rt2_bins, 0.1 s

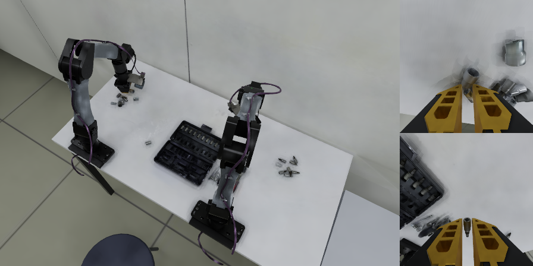R 352 -232 95, 2 0 -100, 82 -57 1, 11. L 332 387 12, -3 -1 -100, -90 -44 3, 13. Camera -239 -376 1035, 45 27 -85, 51 -86 0

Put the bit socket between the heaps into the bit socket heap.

0 137 107 129 127 127 126 255 128 128 128 128 128 128 255
